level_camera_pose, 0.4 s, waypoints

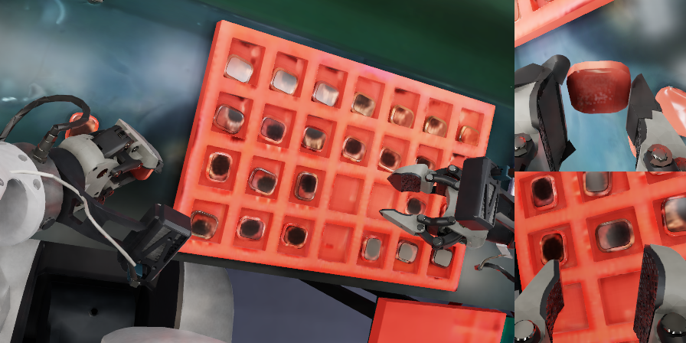R 424 567 -92, -73 67 16, 41 24 88, 39. L 123 611 -44, 73 68 8, -42 54 -73, 29. Camera 709, 40 91 -9, 92 -40 0
R606642227427567516541524588039 L531653239573568508458554427029

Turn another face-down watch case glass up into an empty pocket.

R586640233412539526541536584039 L544645243595532493470576442017
